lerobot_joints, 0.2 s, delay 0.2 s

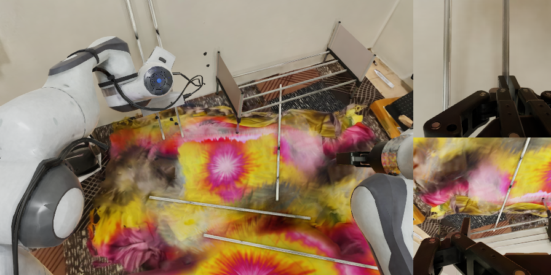R joints -4 -63 -8 -161 -3 127 -8, 349 -365 378, 48 -1 -88, 1 100 0, 88. L joints -4 12 -6 -114 70 154 -90, 719 217 289, 70 27 -66, -37 93 -1, 7. Camera -2 -3 1009, 55 2 -84, 1 -100 -1
{"right_j1.pos": -4.0, "right_j2.pos": -62.7, "right_j3.pos": -7.5, "right_j4.pos": -160.8, "right_j5.pos": -3.3, "right_j6.pos": 126.6, "right_j7.pos": -8.1, "right_grip.pos": 100, "left_j1.pos": -3.9, "left_j2.pos": 11.6, "left_j3.pos": -6.2, "left_j4.pos": -114.0, "left_j5.pos": 69.7, "left_j6.pos": 154.1, "left_j7.pos": -90.0, "left_grip.pos": 8}

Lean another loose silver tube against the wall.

{"right_j1.pos": -4.0, "right_j2.pos": -62.7, "right_j3.pos": -7.5, "right_j4.pos": -160.8, "right_j5.pos": -3.3, "right_j6.pos": 126.6, "right_j7.pos": -8.1, "right_grip.pos": 100, "left_j1.pos": -4.0, "left_j2.pos": 10.6, "left_j3.pos": -6.7, "left_j4.pos": -114.9, "left_j5.pos": 68.0, "left_j6.pos": 153.6, "left_j7.pos": -88.7, "left_grip.pos": 57}
